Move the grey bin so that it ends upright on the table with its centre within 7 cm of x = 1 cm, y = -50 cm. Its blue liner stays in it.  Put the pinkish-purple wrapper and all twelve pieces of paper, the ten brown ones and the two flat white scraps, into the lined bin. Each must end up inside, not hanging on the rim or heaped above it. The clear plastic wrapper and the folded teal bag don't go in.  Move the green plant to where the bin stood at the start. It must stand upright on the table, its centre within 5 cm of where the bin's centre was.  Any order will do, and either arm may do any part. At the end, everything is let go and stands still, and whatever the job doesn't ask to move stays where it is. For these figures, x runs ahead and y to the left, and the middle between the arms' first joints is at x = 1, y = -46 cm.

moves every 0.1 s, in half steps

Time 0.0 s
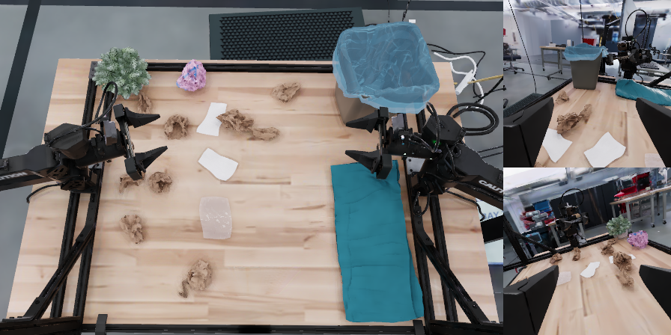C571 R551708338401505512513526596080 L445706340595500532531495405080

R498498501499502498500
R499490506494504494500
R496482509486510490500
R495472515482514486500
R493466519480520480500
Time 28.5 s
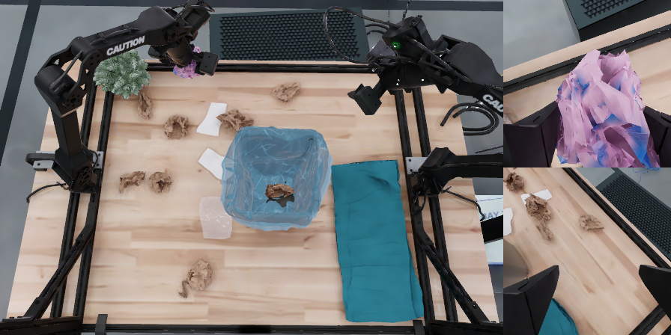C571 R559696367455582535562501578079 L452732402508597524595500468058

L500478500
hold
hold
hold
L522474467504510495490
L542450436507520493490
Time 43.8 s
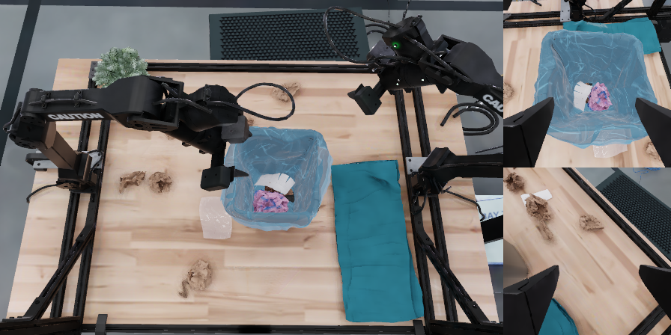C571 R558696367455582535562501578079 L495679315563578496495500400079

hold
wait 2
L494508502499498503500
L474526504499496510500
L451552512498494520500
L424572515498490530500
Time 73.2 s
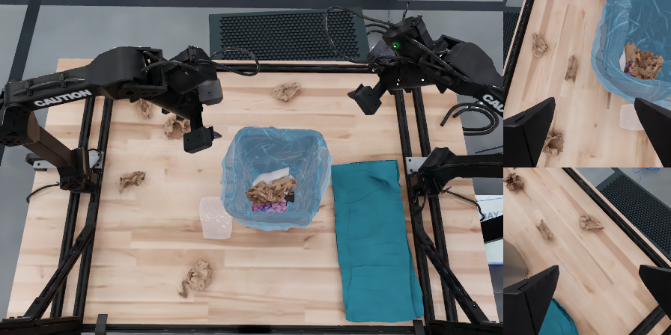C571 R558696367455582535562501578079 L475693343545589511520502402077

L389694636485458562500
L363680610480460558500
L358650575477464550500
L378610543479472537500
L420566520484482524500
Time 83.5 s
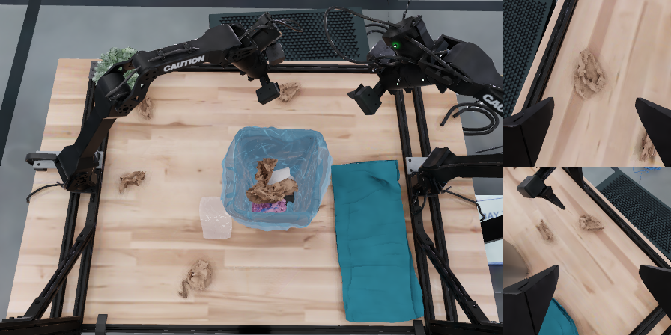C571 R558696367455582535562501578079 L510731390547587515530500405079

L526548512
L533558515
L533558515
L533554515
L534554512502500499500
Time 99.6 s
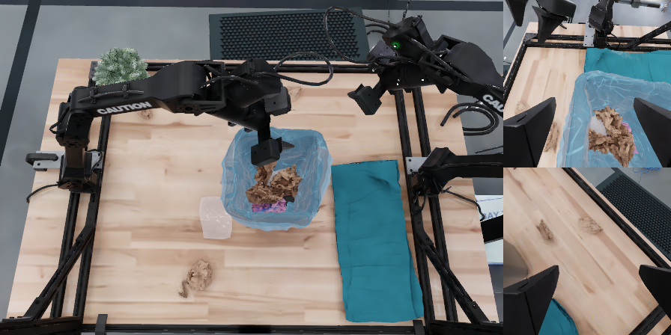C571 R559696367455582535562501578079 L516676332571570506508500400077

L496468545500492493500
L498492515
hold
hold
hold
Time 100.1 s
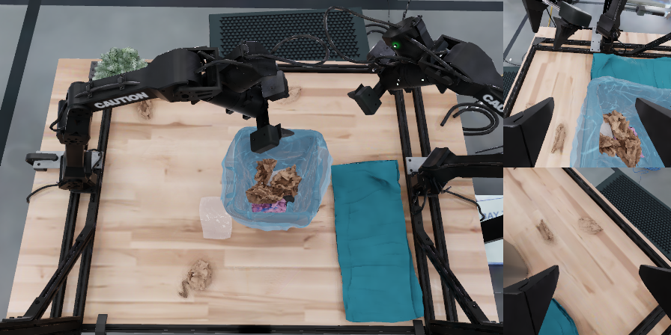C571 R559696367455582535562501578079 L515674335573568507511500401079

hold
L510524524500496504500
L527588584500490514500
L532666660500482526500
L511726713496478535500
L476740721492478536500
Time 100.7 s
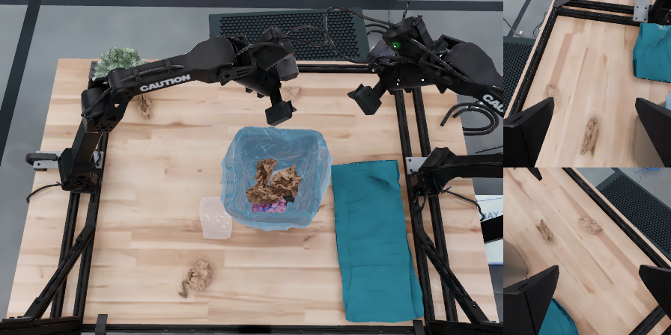C571 R559696367455582535562501578079 L519702363560579514521501402079

L450712687490480530500
L453640617492488517500
L477558545497496507500
L497508507
L503496498
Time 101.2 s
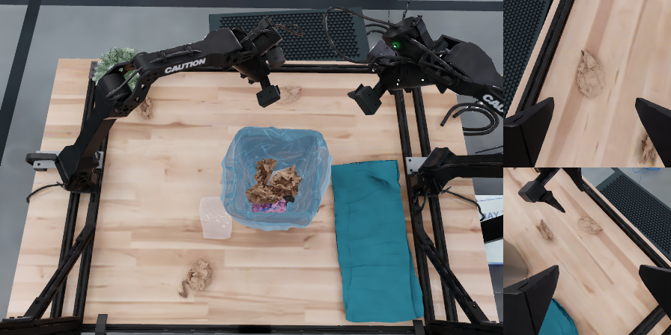C571 R559696367455582535562501578079 L510733389547587514530500405079

hold
hold
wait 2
L512520504500492500500
L524538508500484500500
L531550511500484500500
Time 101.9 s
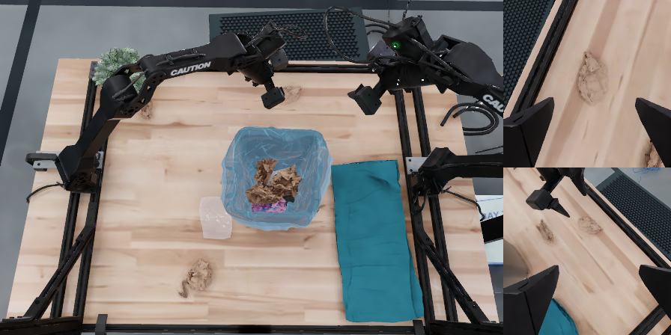C571 R559696367455582535562501578079 L513738390546587518536500407079

L530548514499486498500
L527546513499494498500
L526546515
L527546513
L527546513
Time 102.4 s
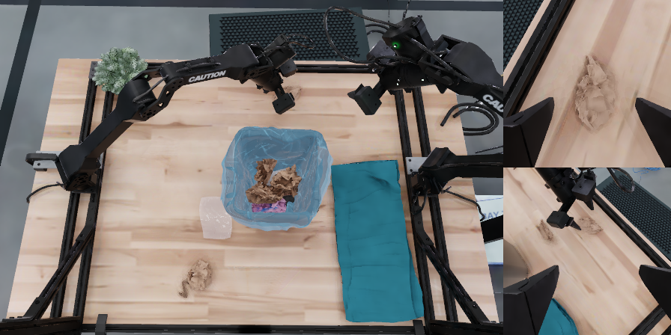C571 R559696367455582535562501578079 L519749393545587519540499408079

L524536511
L517530508
L509514506
L504504502
L501500502500498500460
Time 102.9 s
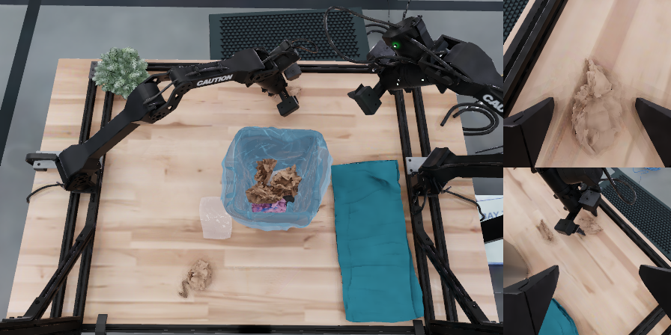C571 R559696367455582535562501578079 L523755394545587519539500408074

L500498500500498500460
L502498499502500499460
L500500500500500500460
L500500500500500500464
L500498500500500500464
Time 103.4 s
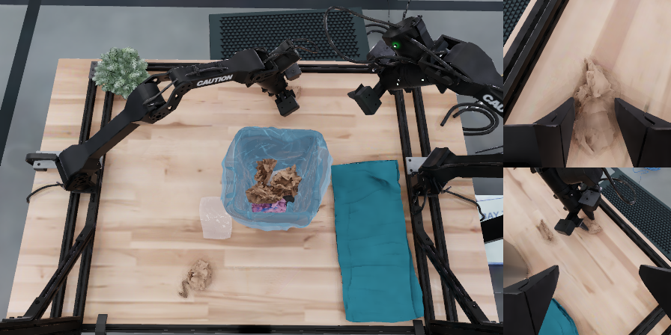C571 R559696367455582535562501578079 L523755394545587519540500408037

L500502500500500500464
L481466493
L462434484
L452416480
L452414480
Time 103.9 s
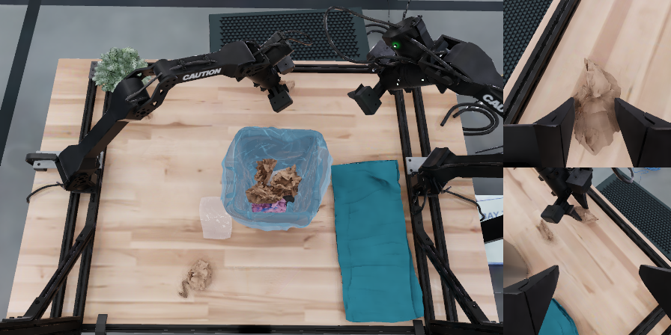C571 R559696367455582535562501578079 L516742391545587520540500408037

L470452486
L490486495
hold
hold
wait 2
L497464473500506500490
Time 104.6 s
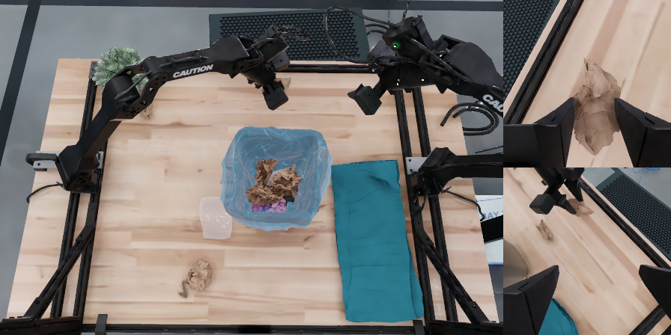C571 R559696367455582535562501578079 L513737390545587520540500408037

L499426442501514494490
L498406426501518494490
L498406426501518494490
L495408428501518494490
L496406427502518492490
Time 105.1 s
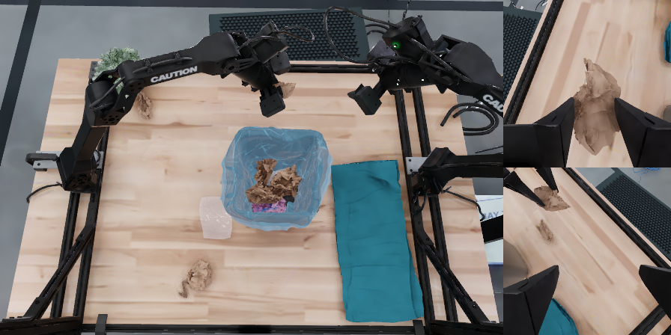C571 R559696367455582535562501578079 L513715372552584513526499403037

L497406428500518493490
L497406428501518494490
L497414424501518494490
L498420421502520492490
L502440425501516494490
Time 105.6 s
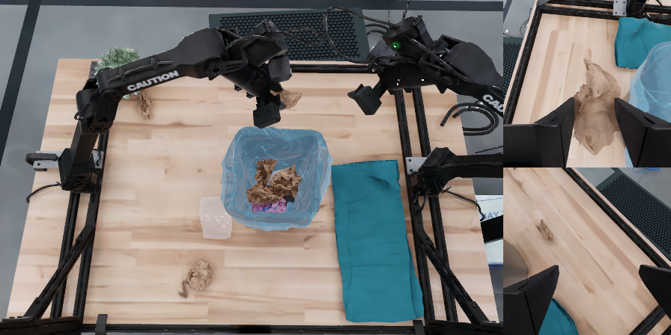C571 R559696367455582535562501578079 L514693354558581505510499401037

L503458430500510496490
L506474430499506498490
L508482431501506497490
L510490433501506497490
L510498430501506497490
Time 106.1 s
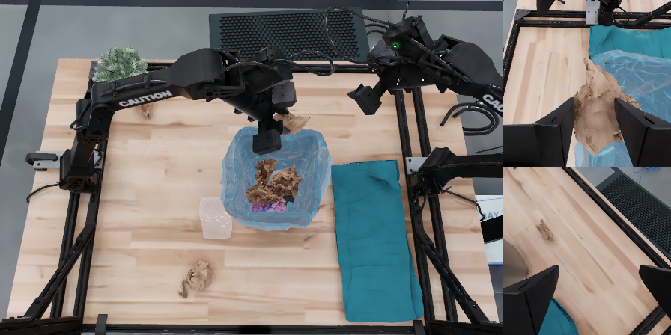C571 R559696367455582535562501578079 L516688336560580501503499400037

L512502429501506497490
L512506429501508497490
L511520434501508497490
L509536440501508497490
L508550457501508497490
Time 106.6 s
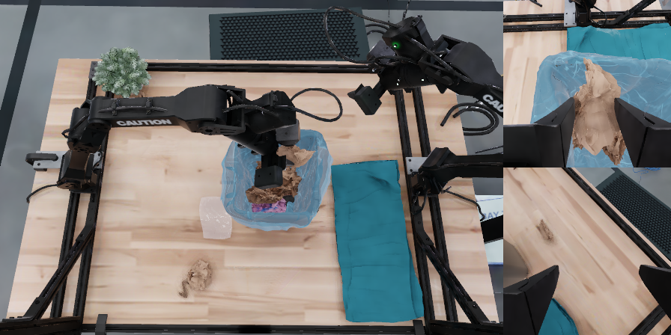C571 R559696367455582535562501578079 L518692321562578498497500400037

L503560467501508497490
L502538485499504498526
L500514496499500498526
L499496498499500498523
L500498500500500500506
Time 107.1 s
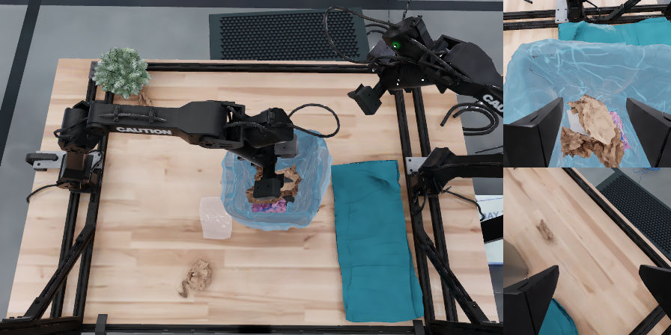C571 R559696367455582535562501578079 L518699316563577496494500400061

hold
hold
hold
L491468494
L483432485
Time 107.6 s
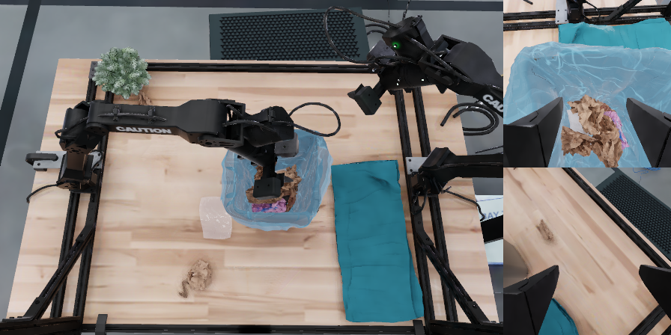C571 R559696367455582535562501578079 L518695316563578496494500400061

L464422466501508497506
L453434452500514496506
L448448443498514497508
L445446443500514496506
L443446444500514496508
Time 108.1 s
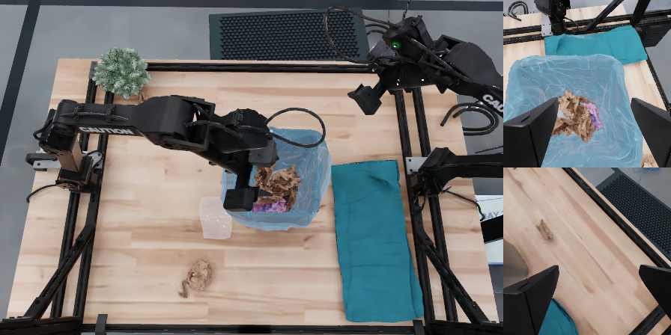C571 R559696367455582535562501578079 L506679303565575489483500401071

L445444443500514496505
L446444444499514498508
L445444443500514496506
L464468466501508497500
L488488489
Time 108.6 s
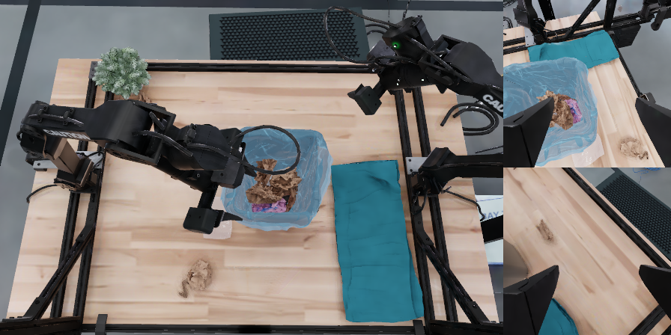C571 R559696367455582535562501578079 L495668291565573482473500404079

hold
hold
hold
hold
L501504497498498501500
L498518489495496508500
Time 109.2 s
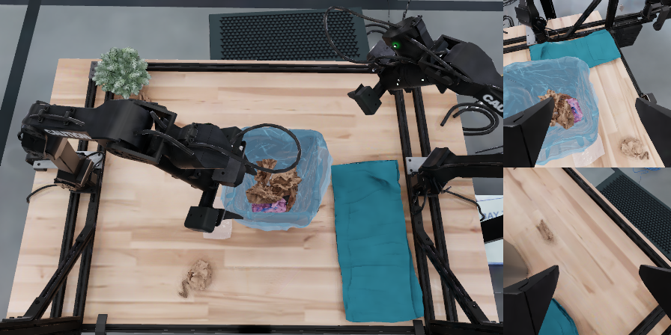C571 R559696367455582535562501578079 L495668292565574482474499403079

L496540474492492517500
L491558463486488523500
L487576454485484528500
L481590448485480536500
L474598443487476539500
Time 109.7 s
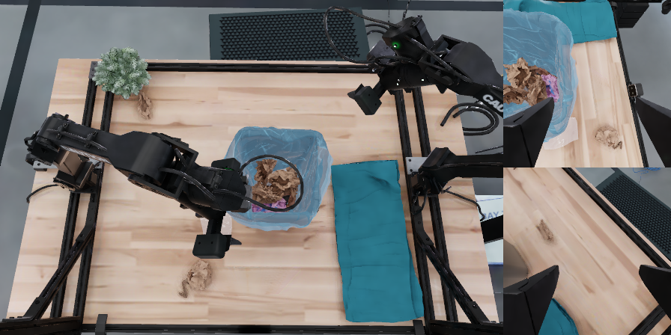C571 R559696367455582535562501578079 L492686281549585482490484402079

L464604442489472542500
L455604443492470540500
L447604446495468541500
L442602449500466540500
L440596457505466537500
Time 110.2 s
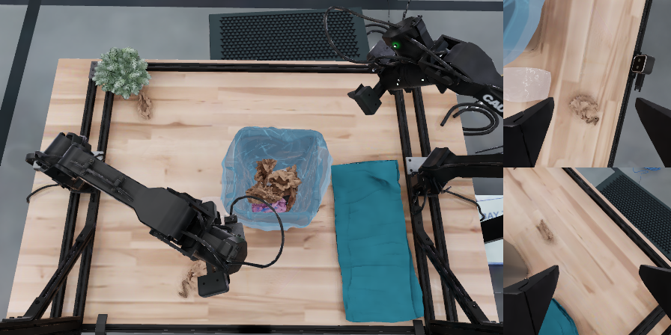C571 R559696367455582535562501578079 L479711267521597487523482404079

L437586464507468533500
L440578472509470530500
L446564478510474524500
L454552484510478520500
L465538489509484514500
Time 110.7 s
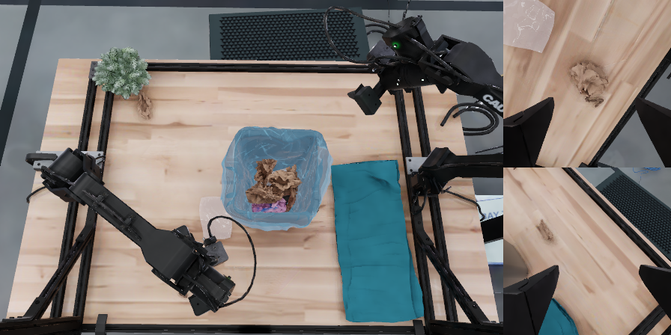C571 R559696367455582535562501578079 L465728261502600498547497412079

L479522497505490508500
L492508498
hold
hold
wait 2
L501528497
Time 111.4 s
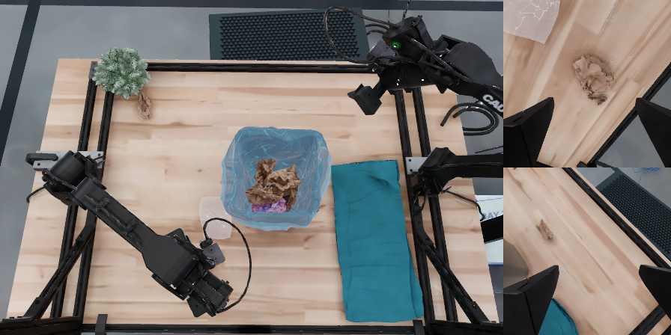C571 R559696367455582535562501578079 L463730261499600500550500413079

L505552492
L504568495
L502566496
L501562497
L500564500
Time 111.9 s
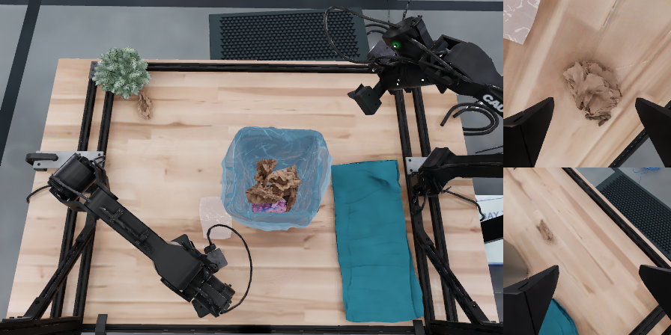C571 R559696367455582535562501578079 L464746260499600500549500413079

L502558499
L502554499
L500532500500500500460
L498510501500500500460
L500500500500500500460
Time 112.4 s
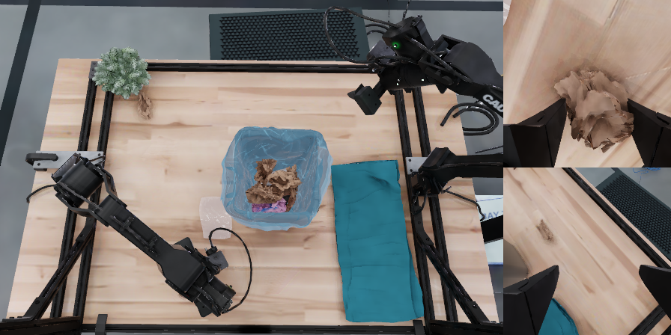C571 R559696367455582535562501578079 L464754260499600500549500413052

L500498500499500498460
L500498500499500498460
L500500500500500500460
L500460500
L498420501
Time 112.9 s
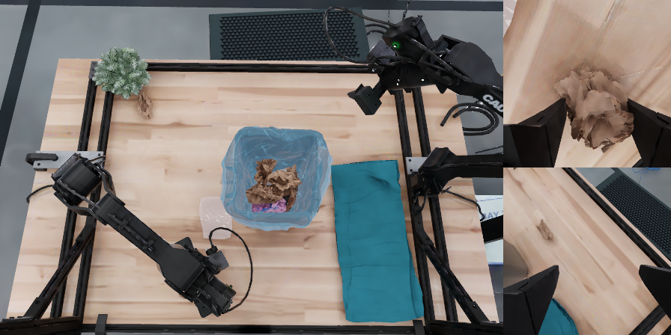C571 R559696367455582535562501578079 L464749260500600499549500413052

L498400501
L498398501
L498438501
L498478501
hold
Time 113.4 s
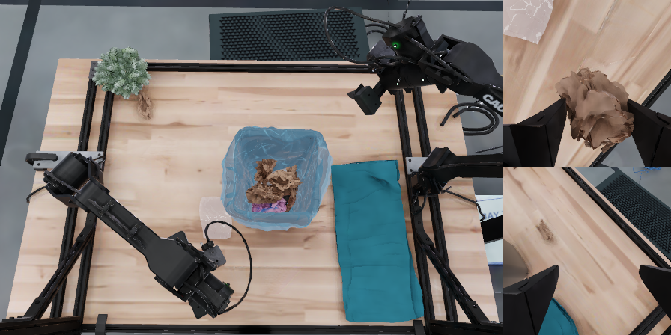C571 R559696367455582535562501578079 L464734260499600500549500413052

hold
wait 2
L517466520503508489490
L534430540506516480490
L544410551506522472490
L544408551506522472490
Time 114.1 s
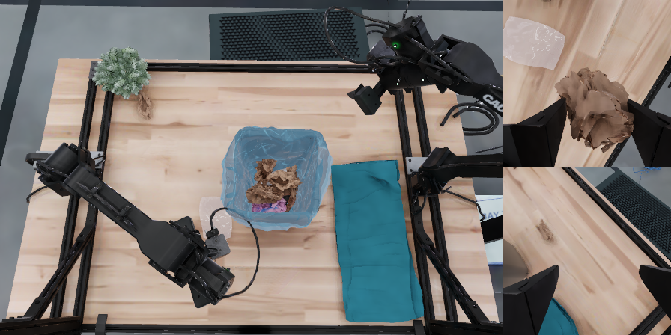C571 R559696367455582535562501578079 L470721268513599502540497408052

L543410549506520472490
L543410549506520472490
L544410551507520474490
L544410551507522474490
L544422551506522472490
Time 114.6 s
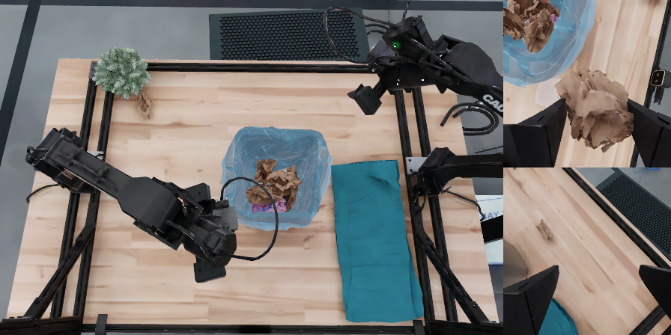C571 R559696367455582535562501578079 L482699280535593503521495402052

L545432552506522472490
L544450551506516480490
L540462548503512486490
L540476548501508490490
L543482549502508492490
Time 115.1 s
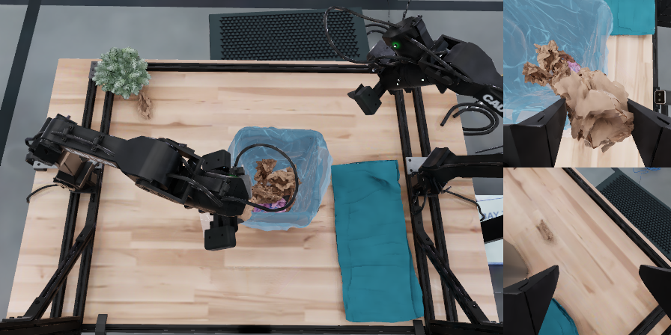C571 R559696367455582535562501578079 L492689292549587500508496400052

L541488550502506492490
L542494552502506492490
L543498553502506492490
L543500553502506492490
L542502552504508491490
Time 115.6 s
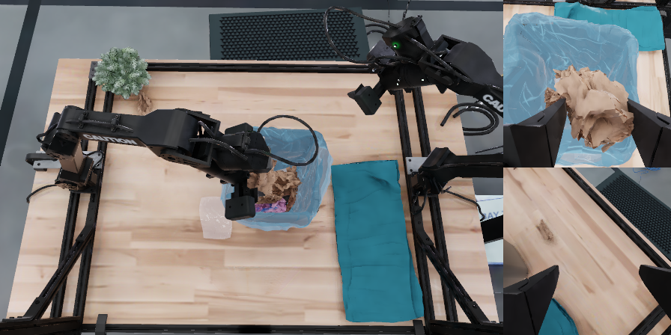C571 R559696367455582535562501578079 L503688306555584499503497400052

L542506552503508489490
L539522546503508489490
L537536543502508492490
L531548530501508490490
L521556522503508489490
